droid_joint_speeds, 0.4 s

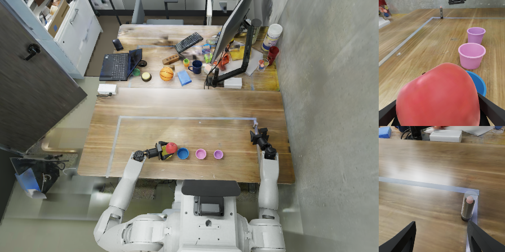R joints 7 -18 -11 97 -14 -28 23, 604 -365 99, 88 24 -41, 23 -97 -7, 54. L joints -12 41 -8 -100 22 -5 56, 462 206 114, 33 -91 -26, -94 -32 -9, 71. Camera 74 52 1414, 39 2 -92, 3 -100 -1

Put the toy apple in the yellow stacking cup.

[-0.07, -0.02, 0.00, -0.10, 0.06, 0.00, -0.07, 0.39, -0.02, 0.05, 0.04, 0.05, 0.08, 0.07, 0.05, 0.32]
